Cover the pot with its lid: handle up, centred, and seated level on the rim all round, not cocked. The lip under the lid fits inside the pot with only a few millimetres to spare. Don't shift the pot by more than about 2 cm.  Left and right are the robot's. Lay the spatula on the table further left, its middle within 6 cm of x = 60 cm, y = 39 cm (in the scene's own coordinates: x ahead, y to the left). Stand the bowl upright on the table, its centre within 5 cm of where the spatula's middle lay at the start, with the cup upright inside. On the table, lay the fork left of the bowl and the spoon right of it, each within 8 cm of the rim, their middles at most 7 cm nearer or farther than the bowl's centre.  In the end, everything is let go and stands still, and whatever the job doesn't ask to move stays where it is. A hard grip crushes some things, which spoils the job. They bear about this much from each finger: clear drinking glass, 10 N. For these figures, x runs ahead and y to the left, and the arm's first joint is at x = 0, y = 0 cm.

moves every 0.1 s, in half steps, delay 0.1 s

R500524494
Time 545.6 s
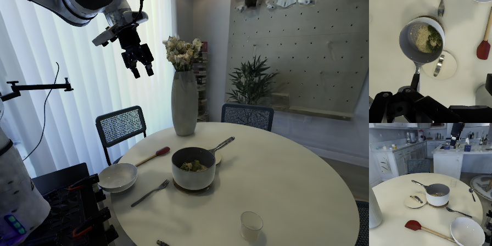C523 R458524425528596503429519568083e356449337

R499550490501500502500
R499596479499500504500
R498632471500502506500
R499660462501502510462
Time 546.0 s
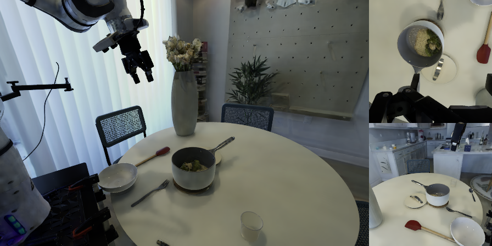C523 R458535423526597502428518568083e358449338

R500674458500504511462
R499678456500504513465
R500680458500504513475
R500678458501504515484
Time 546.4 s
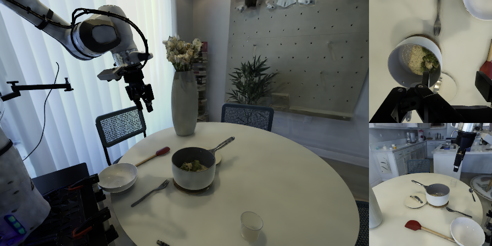C523 R457561416519598501429513569052e365447343

R502678459501502515493
R504680458499502515500
R504682458499500515500
R507684459498500513500
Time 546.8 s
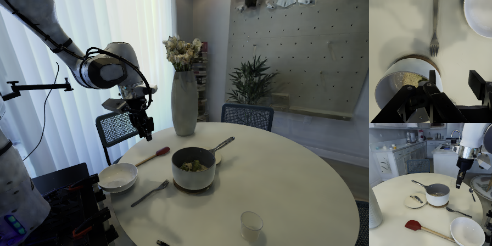C523 R455587410511599501430508571045e381448353

R507686459500498511500
R508684461500498511500
R506684462500498511500
R508666469500500511500
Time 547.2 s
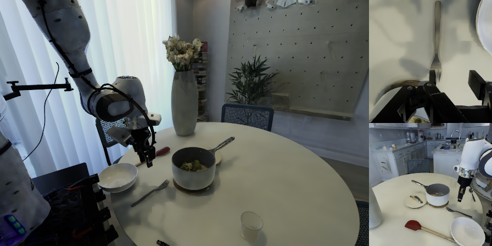C523 R454613404505600500430504572045e402455365

R514648478500500511500
R519620489501498508500
R522598496499496504500
R520574502
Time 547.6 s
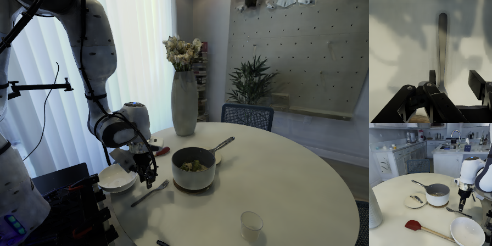C523 R453633400500600499432500573045e419466374

R518558504
R517542505
R514534504
R511526502
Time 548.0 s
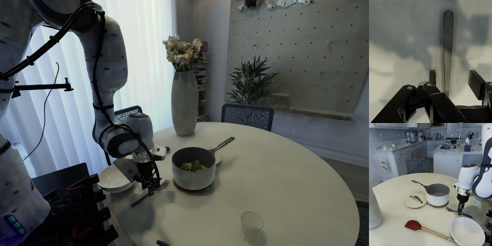C523 R454640401499600499432500573045e425473377

R511520502
R511514500
R511508500
R511504500
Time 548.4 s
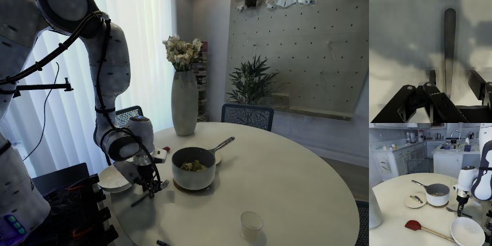C523 R454642401499600499432500573045e426475379

R511502500
R511500500
R508500499
R504500501
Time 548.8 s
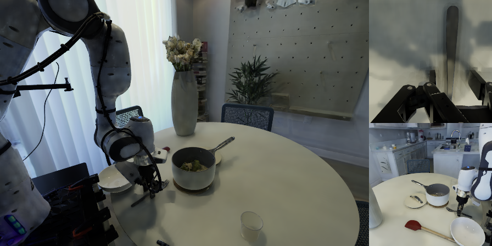C523 R455642401500600500431500572045e427475379

hold
hold
hold
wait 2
R499500498500500500460
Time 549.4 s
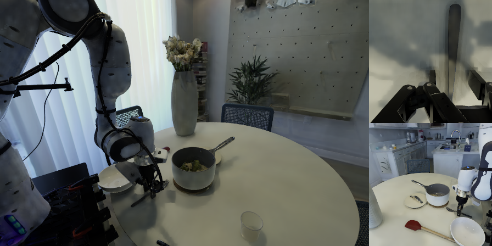C523 R456643401500600499430500571045e427475379

R500500500500500500460
R500500500500500500460
R500500500500500500468
R499494498501500502477
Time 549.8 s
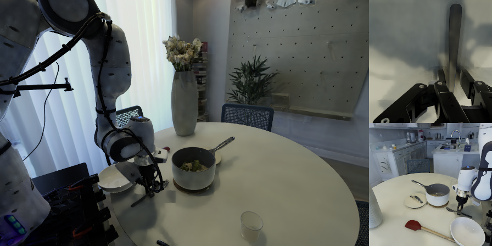C523 R456642401500600500430501571013e427475379

R497496497501500502487
R495496498501500502491
R495496498501502502491
R497496497501502502491
R497496497
R497496497
R495496498
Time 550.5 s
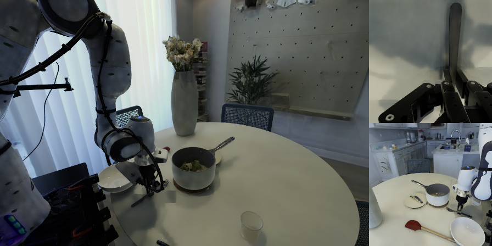C523 R456642401500600500430501571009e427475379

R496496499
R494496500
R494496500
R496496499
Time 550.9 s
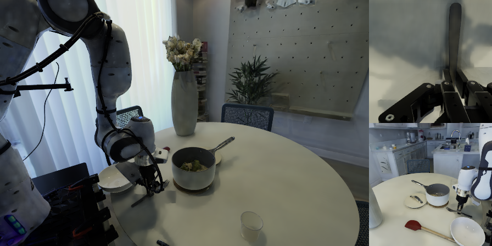C523 R456642401500600500431500572009e427475378

R496496499
R493466492
R489438487
R474388481
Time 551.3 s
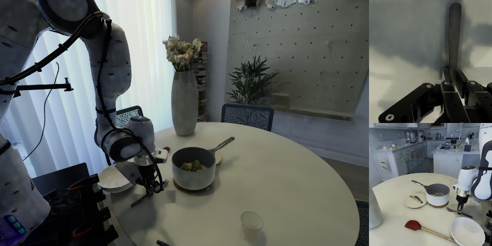C523 R455641401499600500431499572009e424472376

R462346477
R445346526
R433362575499502496491
R426406628499506496491
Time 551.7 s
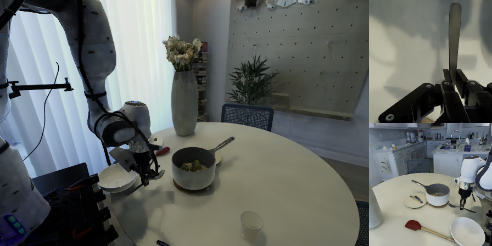C523 R450623403499600500429499571009e413461370

R424448665499508498491
R427480685500510500491
R439498693501512502491
R449508698501512502491
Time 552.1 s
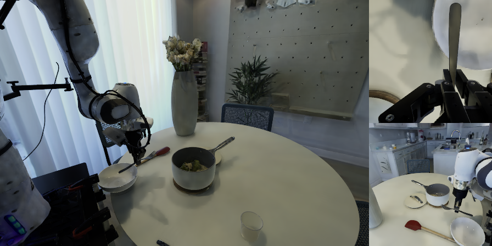C523 R438614426501600500429501571009e402457373

R452516701501512502491
R454528705499512503491
R450536706499512503491
R451554704499512503491
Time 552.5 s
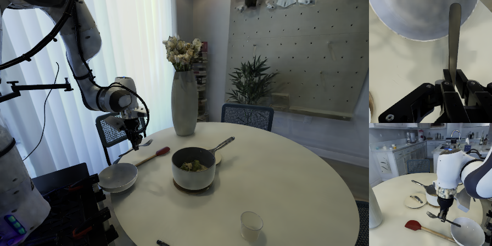C523 R430614454501600501430500572009e401462385

R454572699499512503491
R463592670498512501491
R473608645498510501491
R486614605496510499491
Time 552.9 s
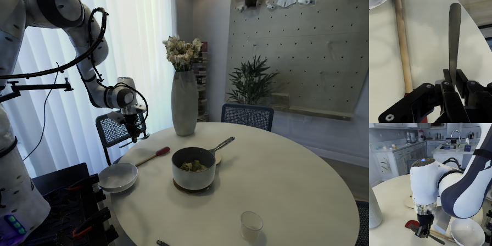C523 R422621478499600501432498574009e402472398

R497612575497508499491
R503598550497508497491
R506584536499506496491
R506566528499506496491
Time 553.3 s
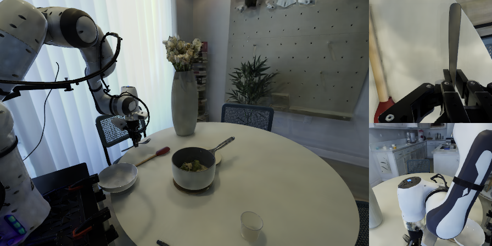C523 R421633485498600499433499574009e404483407

R503554527501506496491
R502544523502506495491
R501540521502506495491
R500532519502504495491
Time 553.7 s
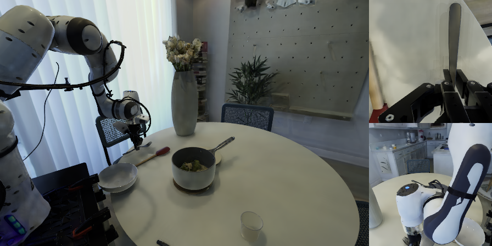C523 R421637485498600499434499575009e404487410

R500528519502504495491
R500524519502504495491
R500522517502504495491
R500522517502506495514
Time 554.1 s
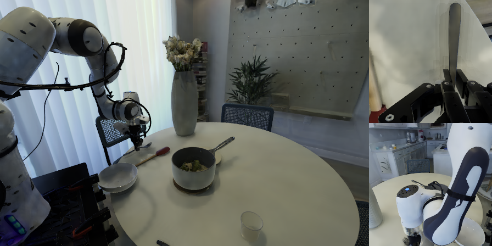C523 R421638486498600499433499575009e404488411

R499522515502506495513
R496520514501504497513
R497516510
R500508506
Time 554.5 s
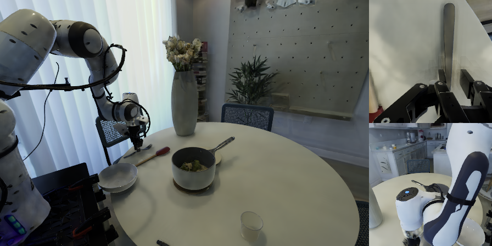C523 R421641487499600500435500576022e403490412

R503502503
R504498501
R501496497
R499496496
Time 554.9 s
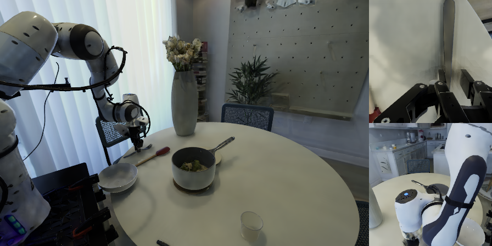C523 R421642488500600500435500576022e403491413

R499496496
R499496496
R499496496
R499496496
R499496496
R499496496
R499496496
R499496496
R499496496
R497496497
R497496497
R497496497
R498498494
R498498494
R498500494
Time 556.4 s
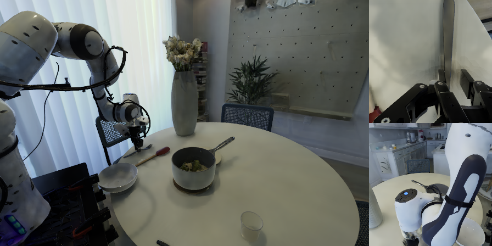C523 R421641488499600500435500576022e404491412

hold
hold
hold
hold
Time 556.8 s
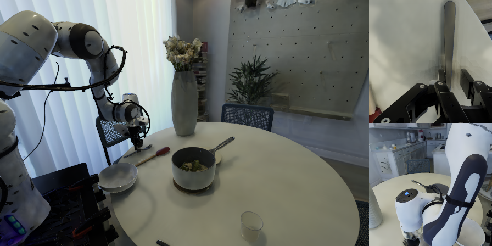C523 R421641488499600500435500576022e404490412

hold
R501474502
R501450502
R528432477500494500531
R555426453500490500531
R590446419500488500529
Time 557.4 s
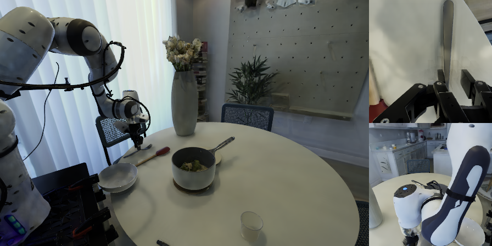C523 R424634487500600500434500575033e405486409

R614468396500488500519
R608494398500488500511
R592512412503488501500
R555532451504490501500
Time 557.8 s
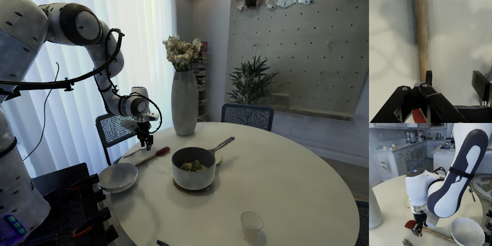C523 R442630471500600497430502572053e411480401

R525546481506492500500
R504552505506494500500
R497556516506496498500
R500552519506498498500
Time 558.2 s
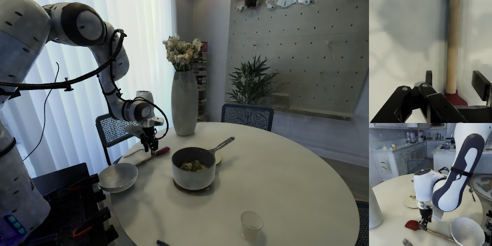C523 R444635466499600498428501570053e414481399

R505546521
R510540522
R515534524505498496500
R517528524505498496500
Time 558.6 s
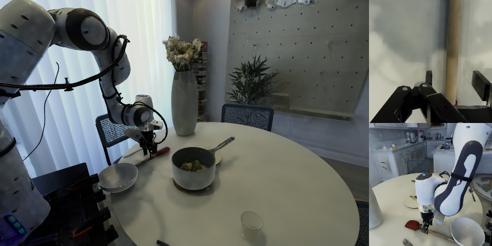C523 R443639465498600498428500569053e415484401

R517524524505500496500
R517520524505500496500
R517520524505500496500
R517518524505500496500
R517520524505500496500
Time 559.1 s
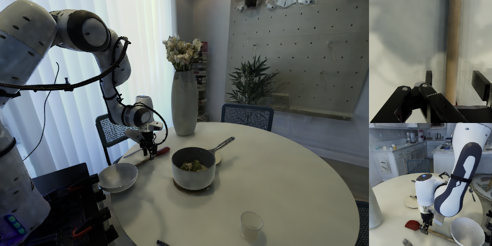C523 R443639466498600499428500569053e416485401

R513518519
R509514514
R503508508
R501502504
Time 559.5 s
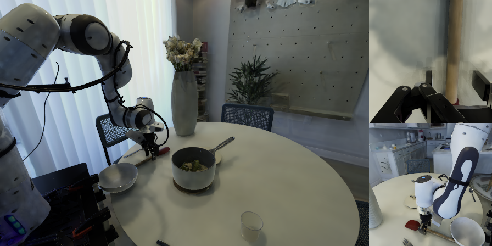C523 R445642468500600500428500569053e416487403

hold
R499494498
R499494496
R499496496
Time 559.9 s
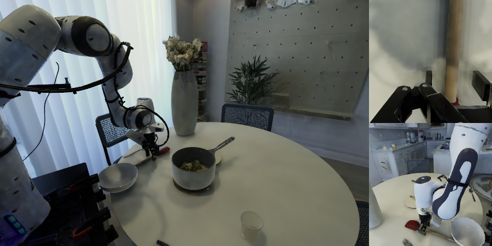C523 R445642468500600500428500569053e416488403

R499496496
R499496496
R499496496
R497496497
R497496497
R497496497498500501460
R499496496498500501460
R497496497498500501460
R497496497498500501460
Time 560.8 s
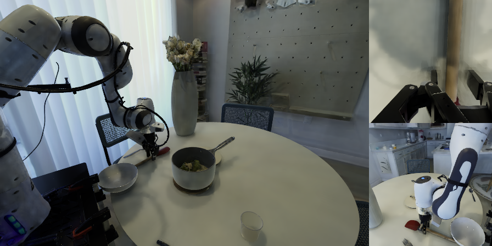C523 R445642469500600500428500569031e416488403

R497496497498500501469
R496498495498500501478
R496498495498500501483
R497498497500500500483
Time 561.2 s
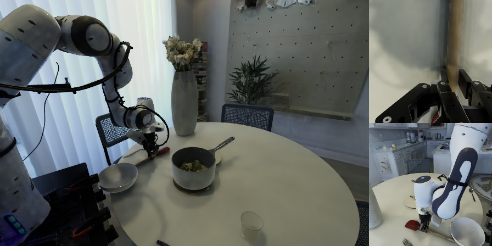C523 R445642468500600500428500569017e416487403

R497498497500500500483
hold
hold
hold
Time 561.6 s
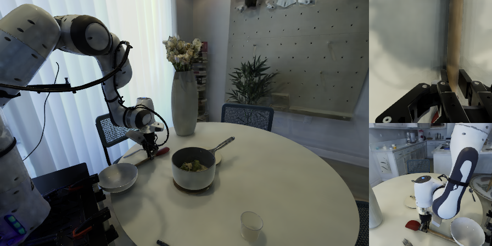C523 R445642468500600500428500569017e415487403

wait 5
R498496520
R496490537
R495468557
R494450574
R497420588498504501490
R500398597498508501490
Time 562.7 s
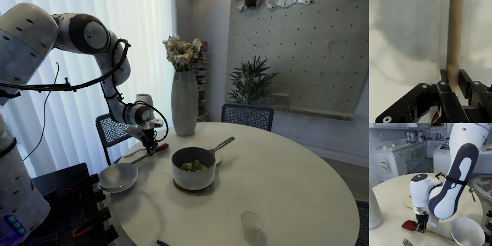C523 R443636476500600500427500568017e413485404

R501414629498512501490
R502440656500516500490
R501482678500518500490
R501520688498518501490
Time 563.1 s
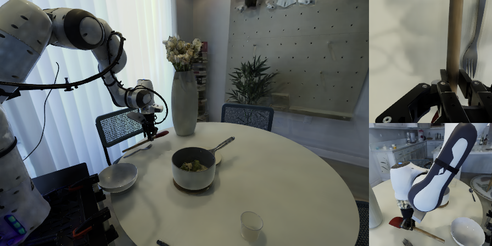C523 R442620494500600501429500571017e409486406

R507564669498518501490
R515592650498518501490
R522608609500516500490
R527608577499514498490
